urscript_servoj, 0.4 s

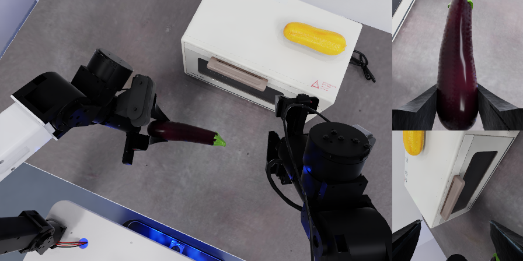R joints 28 91 92 -38 -2 92, 413 -72 281, 65 41 -64, -59 -27 -76, 75. L joints -14 90 78 -54 32 52, 327 123 189, 18 -60 -78, -96 -29 1, 40. Camera 231 1 759, 21 10 -97, 40 -92 -1
servoj([0.4920, 1.5937, 1.6135, -0.6620, -0.0404, 1.6071]) # right
rq_move(51) # right
servoj([-0.2451, 1.5792, 1.3667, -0.9402, 0.5585, 0.9001]) # left
rq_move(148) # left

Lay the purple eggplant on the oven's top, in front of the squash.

servoj([0.5461, 1.5374, 1.5621, -0.6826, -0.0361, 1.5864]) # right
servoj([-0.3871, 1.6414, 1.4943, -0.8532, 0.4735, 0.6454]) # left
rq_move(195) # left
